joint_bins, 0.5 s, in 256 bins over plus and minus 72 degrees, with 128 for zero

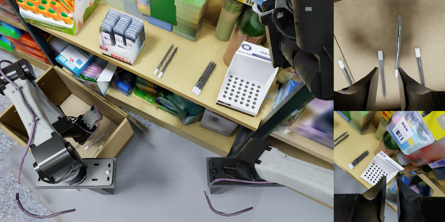R joints 47 45 83 -72 41 1, 177 -204 813, 90 0 -43, 17 -92 36, 15. L joints 35 181 64 33 28 82, 229 329 82, 33 -33 -88, -74 -67 -3, 31. Camera -116 -5 1154, 39 -2 -92, -1 -100 1

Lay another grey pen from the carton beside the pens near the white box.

128 128 128 128 128 128 43 129 134 134 130 130 128 92
